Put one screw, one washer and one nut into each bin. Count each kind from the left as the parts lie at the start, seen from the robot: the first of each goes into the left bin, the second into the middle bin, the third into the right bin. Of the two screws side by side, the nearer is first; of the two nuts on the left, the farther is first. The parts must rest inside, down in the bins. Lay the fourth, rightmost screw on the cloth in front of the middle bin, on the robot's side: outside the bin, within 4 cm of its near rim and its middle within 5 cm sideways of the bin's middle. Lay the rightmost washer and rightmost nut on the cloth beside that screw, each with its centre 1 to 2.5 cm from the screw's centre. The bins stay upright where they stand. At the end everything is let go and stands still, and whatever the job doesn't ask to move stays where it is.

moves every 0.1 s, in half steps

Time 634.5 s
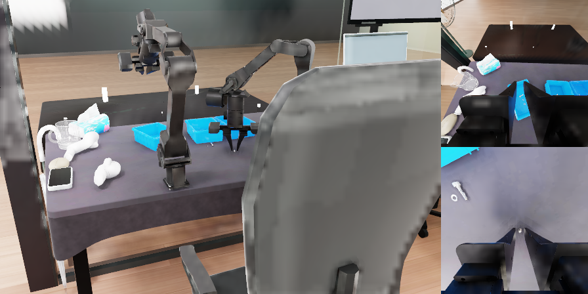C521 R511628581497600499600503492015 L434564600468564570591499542012

R502506499
R502504499500500500485
R503504501500500500485
hold
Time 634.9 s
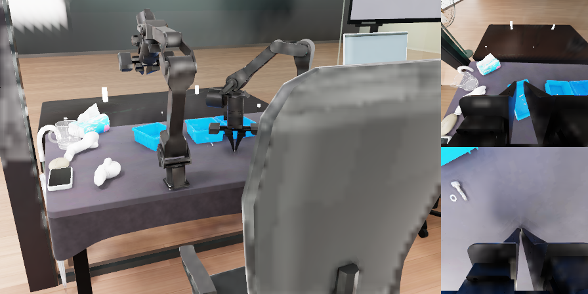C521 R511628581497600499600503492002 L434564600468564570591499542012

hold
R503490498
R503478498
R498476501
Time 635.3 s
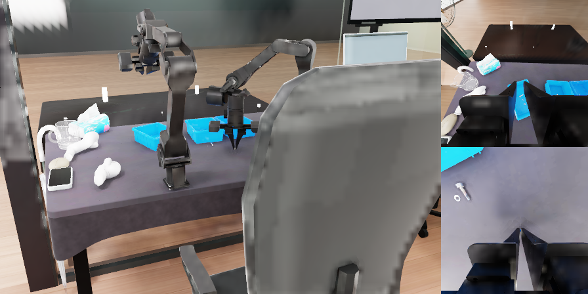C521 R512626581497600499600503492002 L434564600468564570591499542012

R500486500
R498496501
hold
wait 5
R489500509503494501499
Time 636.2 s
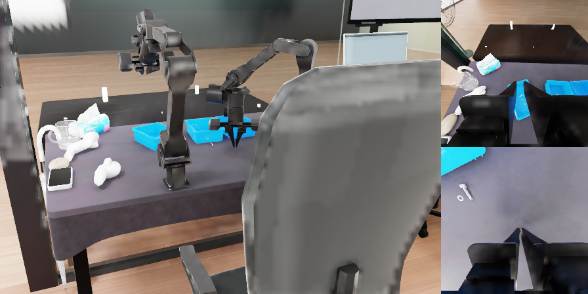C521 R512625581497600499600503492002 L434564600468564570591499542012

R465496535513480502499
R438492564523464503499
R423490582528458504499
R429492577527460503499
